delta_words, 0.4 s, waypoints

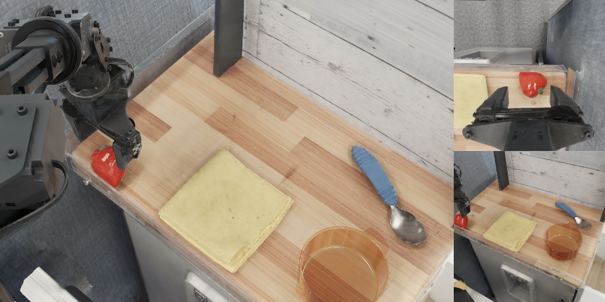R -127 534 372, 2 100 0, -78 2 63, 51. Camera 599, 0 83 56, 100 0 0

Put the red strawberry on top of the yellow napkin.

R left 3 down 42 away 7 tipaway 0
